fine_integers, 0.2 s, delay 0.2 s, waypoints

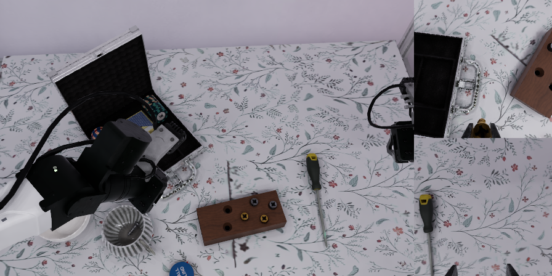R 344 -379 175, 33 0 -94, 1 -100 0, 44. L 311 74 155, 40 -42 -81, -72 -70 0, 14. Camera 17 -18 811, 50 1 -87, -3 -100 -2
34395,-37854,17520,-30964,-197,-5274,4408,31098,7415,15455,25631,-10859,8174,1434

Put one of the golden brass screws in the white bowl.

34364,-37860,17417,-30922,-225,-5265,4466,30549,22438,15455,28404,-7192,7105,1218
